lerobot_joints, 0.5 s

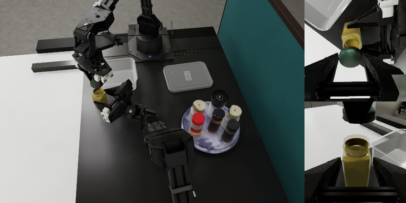R joints 7 45 0 -61 -56 39, -226 120 70, -81 58 -10, 58 81 1, 58. L joints -34 10 1 -1 79 -168, -229 128 155, -1 0 -100, 69 -72 -1, 41. Camera -98 -466 815, 7 59 -81, 99 -12 0
{"right_j1.pos": 7.0, "right_j2.pos": 44.6, "right_j3.pos": 0.3, "right_j4.pos": -61.5, "right_j5.pos": -55.9, "right_j6.pos": 38.6, "right_grip.pos": 98, "left_j1.pos": -33.7, "left_j2.pos": 9.7, "left_j3.pos": 1.0, "left_j4.pos": -0.8, "left_j5.pos": 79.4, "left_j6.pos": -167.6, "left_grip.pos": 70}

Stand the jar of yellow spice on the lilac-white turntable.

{"right_j1.pos": 8.2, "right_j2.pos": 47.5, "right_j3.pos": -2.9, "right_j4.pos": -61.0, "right_j5.pos": -54.4, "right_j6.pos": 39.4, "right_grip.pos": 99, "left_j1.pos": -33.8, "left_j2.pos": 9.9, "left_j3.pos": 2.1, "left_j4.pos": -0.8, "left_j5.pos": 78.0, "left_j6.pos": -167.9, "left_grip.pos": 0}
